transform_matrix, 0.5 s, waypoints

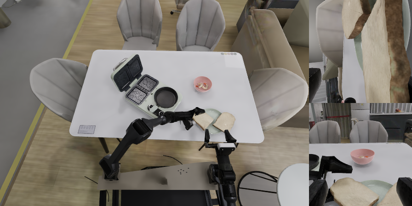R 184 -282 178, 100 4 -3, 4 -100 -1, 83. L 334 -227 66, 22 -92 -34, -6 33 -94, 83. Camera -102 28 1035, 47 3 -88, 3 -100 -2
right matrix: 0.027 0.038 0.999 0.184 -0.005 -0.999 0.038 -0.282 1.000 -0.006 -0.026 0.178; gripper: 0.083
left matrix: -0.974 -0.064 0.216 0.334 -0.225 0.330 -0.917 -0.227 -0.012 -0.942 -0.335 0.066; gripper: 0.083

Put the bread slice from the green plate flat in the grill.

left matrix: -0.974 -0.054 0.220 0.330 -0.225 0.315 -0.922 -0.223 -0.019 -0.947 -0.319 0.080; gripper: 0.065
